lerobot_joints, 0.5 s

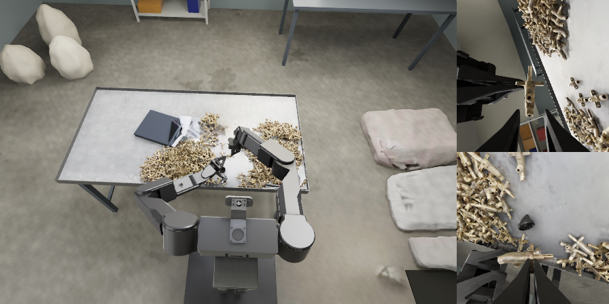R joints -74 2 90 -44 -111 -34 76, 538 33 136, -26 31 -91, 3 -94 -33, 4. L joints 43 -37 -81 86 -52 8 -17, 508 81 126, 79 -60 -15, 7 33 -94, 25. Camera -194 29 1373, 52 2 -86, 5 -100 1
{"right_j1.pos": -74.1, "right_j2.pos": 1.6, "right_j3.pos": 89.6, "right_j4.pos": -43.7, "right_j5.pos": -111.4, "right_j6.pos": -33.6, "right_j7.pos": 75.6, "right_grip.pos": 4, "left_j1.pos": 43.1, "left_j2.pos": -37.0, "left_j3.pos": -80.6, "left_j4.pos": 85.9, "left_j5.pos": -52.2, "left_j6.pos": 8.3, "left_j7.pos": -17.3, "left_grip.pos": 25}

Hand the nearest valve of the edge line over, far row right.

{"right_j1.pos": -74.1, "right_j2.pos": 1.6, "right_j3.pos": 89.6, "right_j4.pos": -43.7, "right_j5.pos": -111.4, "right_j6.pos": -33.6, "right_j7.pos": 75.6, "right_grip.pos": 0, "left_j1.pos": 43.8, "left_j2.pos": -34.5, "left_j3.pos": -80.4, "left_j4.pos": 83.9, "left_j5.pos": -51.8, "left_j6.pos": 7.9, "left_j7.pos": -17.1, "left_grip.pos": 27}
